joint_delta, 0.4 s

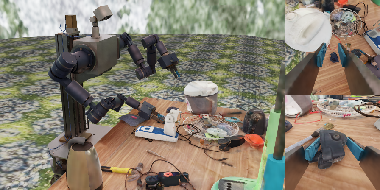R joints 138 -98 -20 76 -13 -80 -74, 460 -14 23, 86 17 -47, 19 -98 0, 57. L joints -129 -108 134 -117 3 122 -28, 506 185 266, 59 -20 -78, -33 -94 0, 26. Camera 950 -1740 846, -32 88 -34, 94 34 0

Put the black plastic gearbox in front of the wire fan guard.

R495497496490497503504481 L500500500500500500500498
